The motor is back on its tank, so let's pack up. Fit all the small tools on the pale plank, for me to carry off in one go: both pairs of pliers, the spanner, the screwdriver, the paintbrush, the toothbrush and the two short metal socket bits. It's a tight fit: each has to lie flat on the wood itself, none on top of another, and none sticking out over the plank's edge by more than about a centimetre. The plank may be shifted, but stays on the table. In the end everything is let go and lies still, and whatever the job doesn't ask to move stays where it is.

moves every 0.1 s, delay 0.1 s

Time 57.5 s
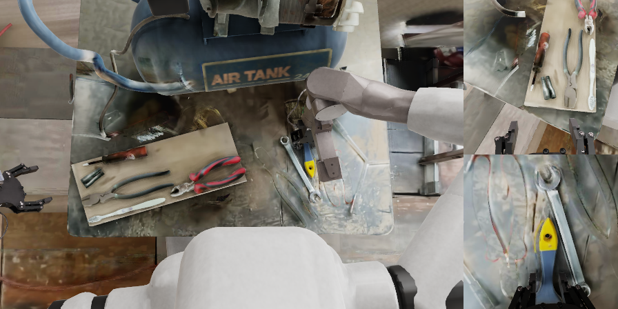C579 R540776306503599483401500484028e600669289 L390748279563571533547499412069e376663190

R499501499500500500475
R499501499500500500483
R499501499500500500483
R499501499500500500483
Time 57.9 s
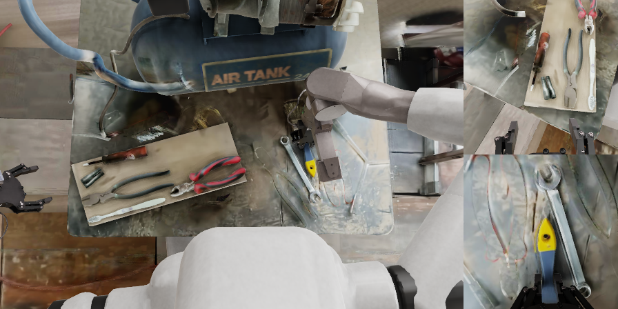C579 R540776306503599484401500484017e600669289 L390748279563571533547499412069e376663190

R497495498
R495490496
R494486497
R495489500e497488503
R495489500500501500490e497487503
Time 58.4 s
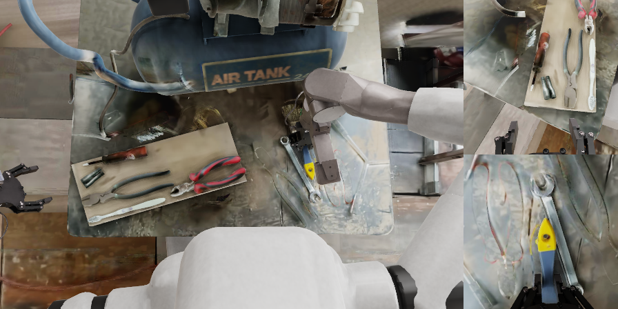C579 R538773304503598483401500484017e600668290 L390748279563571533547499412069e376663190

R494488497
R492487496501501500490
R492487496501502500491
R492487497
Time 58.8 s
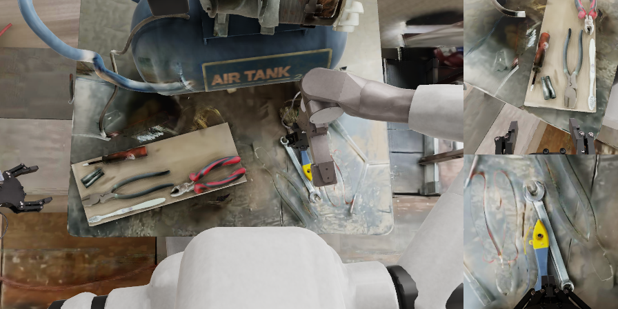C579 R536769302503598483401501486000e599664290 L390748279563571533547499412070e376663190

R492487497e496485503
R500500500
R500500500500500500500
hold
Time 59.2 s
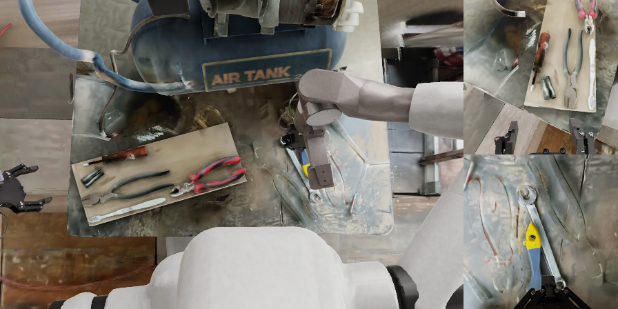C579 R534766301502599483401500487000e598661291 L390748279563571533547499412070e376663190

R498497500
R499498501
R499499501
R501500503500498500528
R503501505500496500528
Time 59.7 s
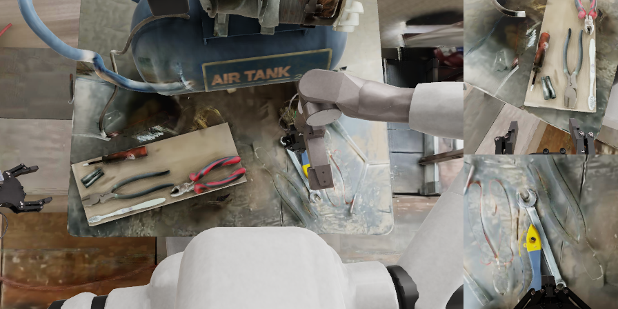C579 R534766301503598482401500487003e598661291 L390748279563571533547499412070e376663190

R504502506500496500520
R503502504
R503503504500498500500
R503503503500497500500e496495503
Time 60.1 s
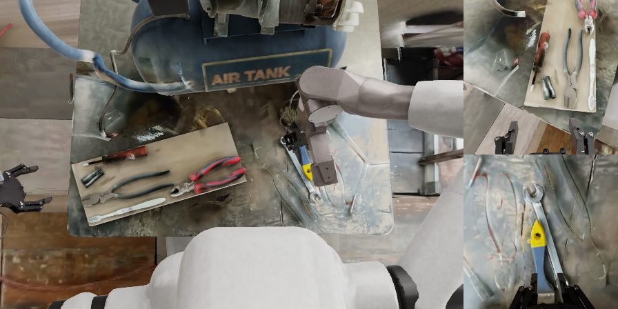C579 R535767302503598482402500482026e598661291 L390748279563571533547499412070e376663190

R503503503e496495503
R504502504500498500500
R503503504500497500500
R503503504
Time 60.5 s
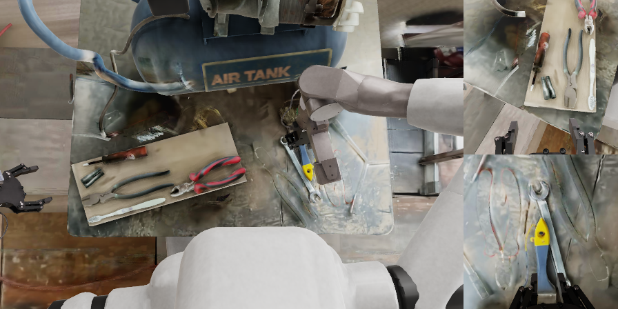C579 R536768303504598482402500479026e597660292 L390748279563571533547499412070e376663190

R503503502500498500500
R502503502
R502504501
R502504502500499500500
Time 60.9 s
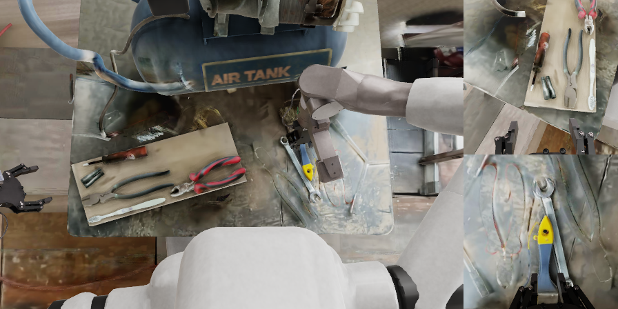C579 R536769304504598482403500476026e597661292 L390748279563571533547499412070e376663190

R502505501
R502505501500499499500
R501503500
hold
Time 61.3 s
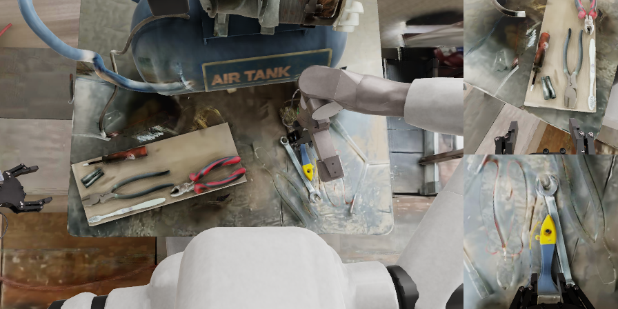C579 R537771305504598482403500475026e596661292 L390748279563571533547499412070e376663190

hold
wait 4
R502504501
R503508502499500500500
R502510500
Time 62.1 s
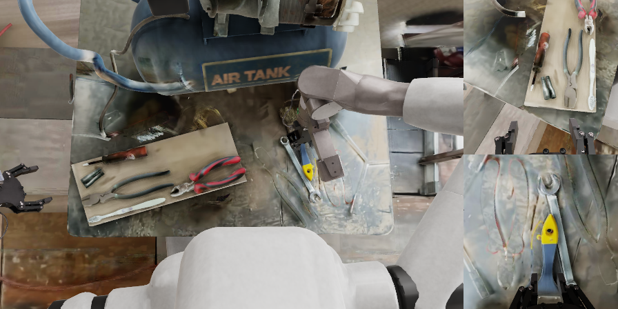C579 R537772305505598482403500475026e596662293 L390748279563571533547499412070e376663190

R500510500
R500509499
R500508500
R499506500
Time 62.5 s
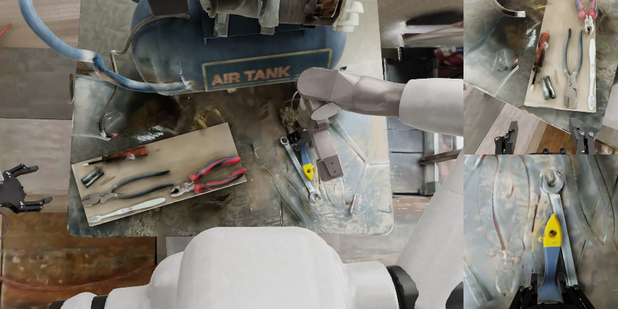C579 R538775305505598482403500475026e595664293 L390748279563571533547499412070e376663190

R498505500
R499503500500500500473
R499501500500500500473
R500500500500500500480
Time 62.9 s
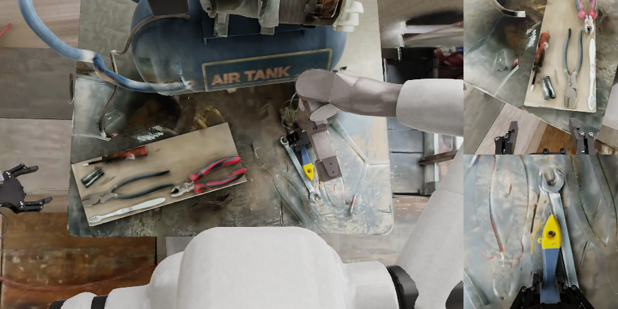C579 R538777305505598481403500475021e594665294 L390748279563571533547499412070e376663190

R500500500500500501480
R500500500500500501480
R500496500
R500491500
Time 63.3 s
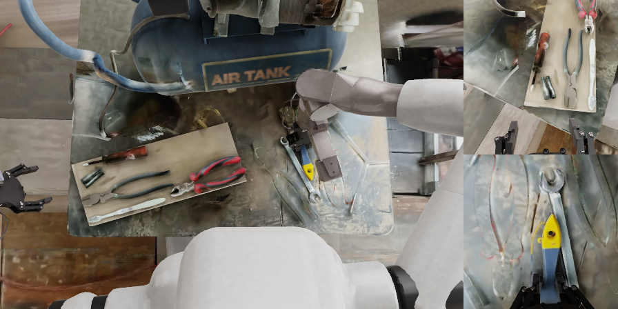C579 R538777305505598481403500474021e594665294 L390748279563571533547499412070e376663190

R498487499
R497485499500501500490
R496484498
R497488500501501501490e505497497
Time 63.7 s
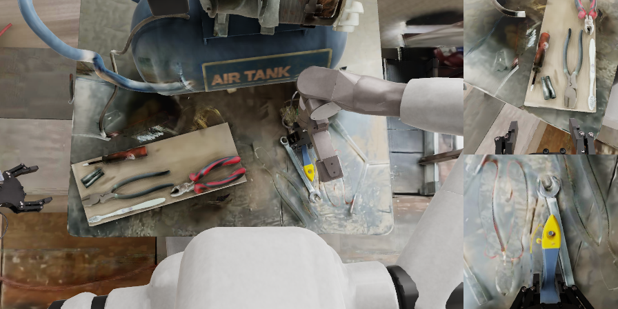C579 R537772304505598481403500475021e595663293 L390748279563571533547499412070e376663190

R496489498501502501490
R494487496500503501490
R492485495500503501490
R493486497501503500490
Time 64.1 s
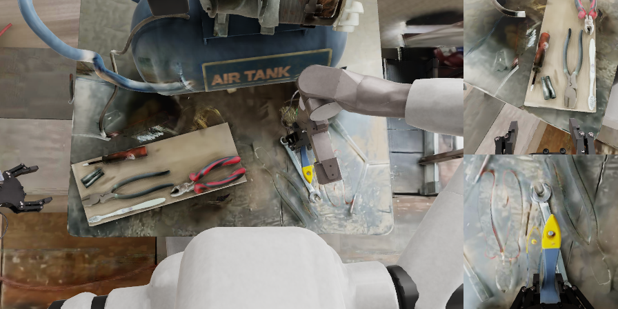C579 R536768302504598481402500479021e597661292 L390748279563571533547499412070e376663190

R494486496501503500490
R493485496500503501490
R495489497e499488500
R495490497501502501490e498487500
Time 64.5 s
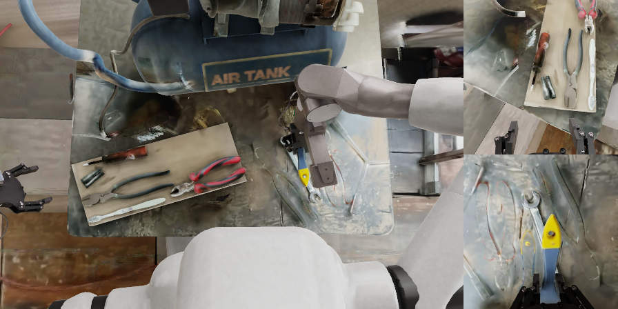C579 R534763300503598480401500483021e597658292 L390748279563571533547499412070e376663190

R494489495501503500490
R492487494500503500490
R492488494500503500490
R492487494501503501490
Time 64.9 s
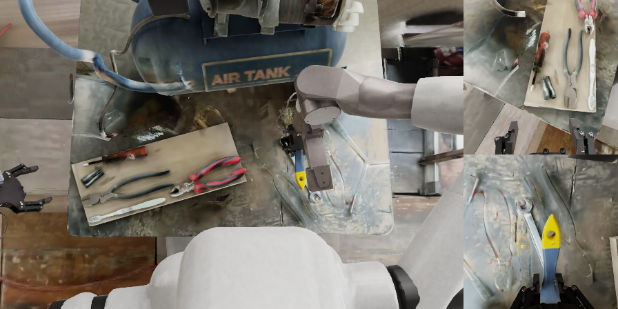C579 R532759298503598480401501489021e597654292 L390748279563571533547499412070e376663190

R492487493501503501490
R492487494500504501490e498487499
R495492497e496488500
R499496500
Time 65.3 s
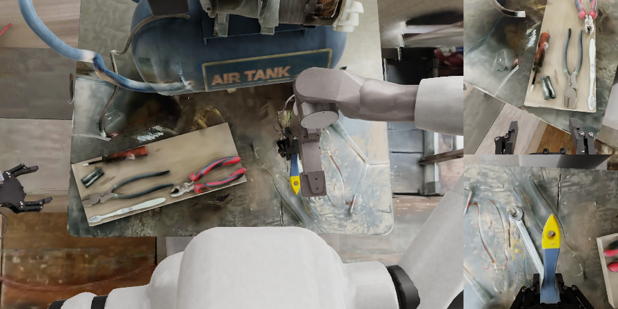C579 R529755295501598480400500494021e597651291 L390748279563571533547499412070e376663190

hold
hold
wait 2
R493500501500504500490
R487501502500508500490
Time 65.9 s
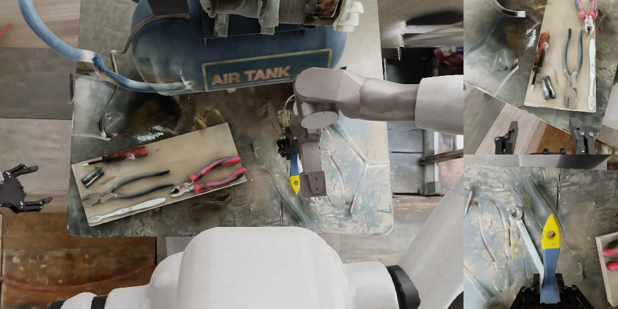C579 R528754295501598480400500495021e596650291 L390748279563571533547499412070e376663190

R485502503501509500490
R485502502500509500490
R485501502500509500490
R485501503500510500490
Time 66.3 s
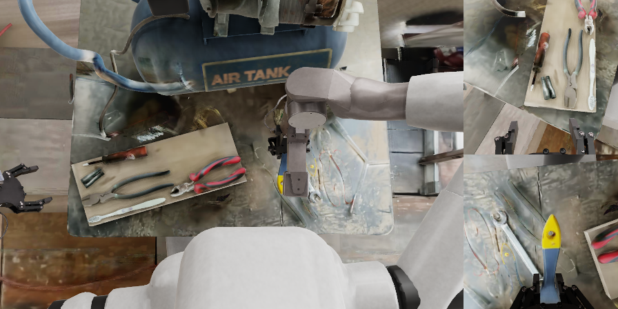C579 R523755295499598481400500509021e593650293 L390748279563571533547499412070e376663190

R484501502500510501490
R485501502500509501490
R485501501500509500490e490497505
R485501501501510500490e489497505
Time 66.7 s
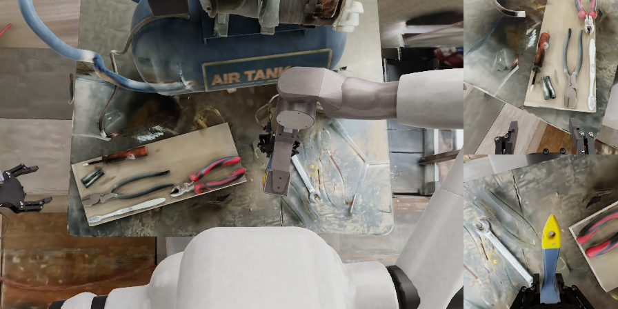C579 R517755296495598481403500523021e590651295 L390748279563571533547499412070e376663190

R486501502501510500490
R487501501500508500490
R486502500500508500490
R485502500500510501490
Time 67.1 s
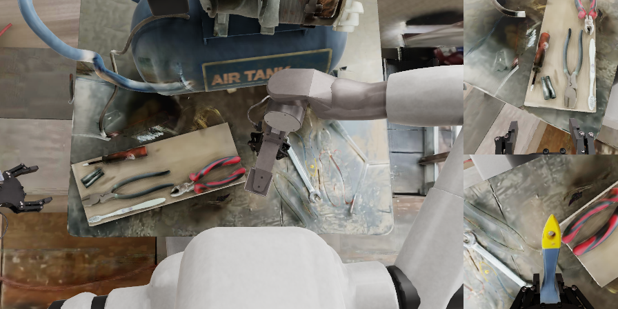C579 R512756296493598482407500536021e586651297 L390748279563571533547499412070e376663190

R484502500500510501490
R486502501500509500490
R486502500500509500490
R485502500500510501490
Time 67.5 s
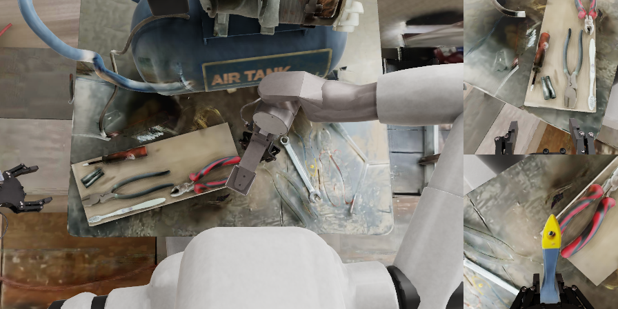C579 R506757296491598484413500550021e583653298 L390748279563571533547499412070e376663190

R484502500500510501490
R486501501500509500490
R486500501500508500490
R484500501500509501490
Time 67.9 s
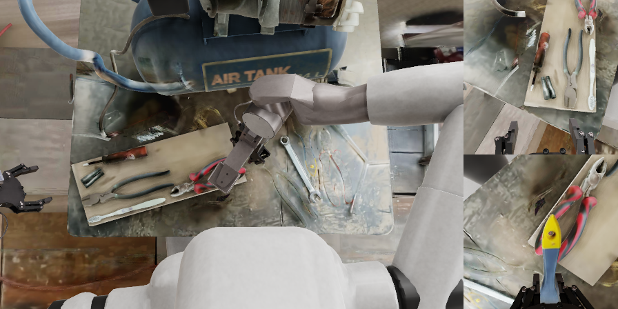C579 R501757296489598485421500561021e580655300 L390748279563571533547499412070e376663190

R483500501500510501490
R484500501500509500490
R484499502500509500490
R484499502500509501490
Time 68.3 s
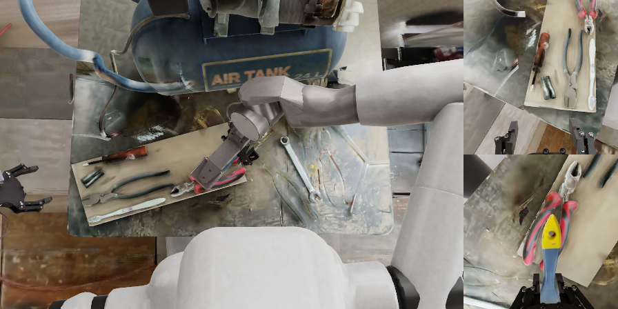C579 R495757296487598487431500572021e577658301 L390748279563571533547499412070e376663190

R484499503500509501490
R484499503500509500490
R488498502500506500490
R489500502500506501490
